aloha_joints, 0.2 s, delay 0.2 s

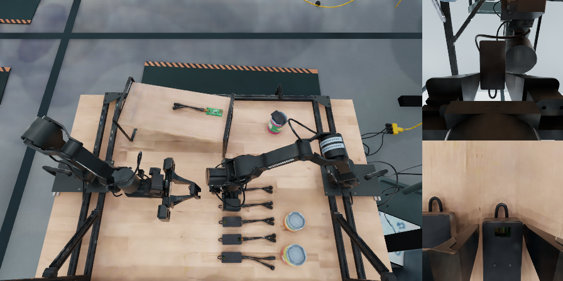R joints 6 123 83 -41 1 4, -36 -35 19, 0 16 -99, 100 2 1, 39. L joints -22 84 18 69 -22 0, -90 86 215, -3 -100 4, 100 -3 -1, 35. Camera -301 31 1027, 42 0 -91, 1 -100 1
[-0.381, 1.472, 0.320, 1.203, -0.380, 0.007, 0.44, 0.098, 2.140, 1.444, -0.720, 0.025, 0.072, 0.49]

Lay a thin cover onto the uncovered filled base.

[-0.381, 1.472, 0.320, 1.203, -0.380, 0.007, 0.00, 0.097, 2.139, 1.444, -0.720, 0.025, 0.072, 0.54]
